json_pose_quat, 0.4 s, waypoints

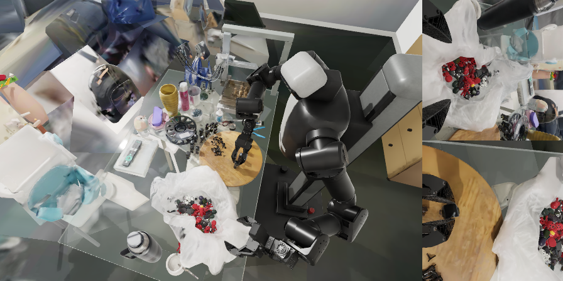R 266 44 66, 14 49 -86, 96 -27 0, 25. L 263 446 222, 75 -31 -59, -38 -92 0, 92. Camera 302 651 1172, 10 -55 -83, -98 -19 0
{"right": {"position": [0.266, 0.044, 0.066], "rotation": [0.157, -0.768, -0.584, -0.209], "gripper": 0.025}, "left": {"position": [0.263, 0.446, 0.222], "rotation": [0.089, 0.875, -0.173, 0.444], "gripper": 0.092}}

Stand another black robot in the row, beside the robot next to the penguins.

{"right": {"rotation": [0.156, -0.771, -0.581, -0.210], "gripper": 0.040}}
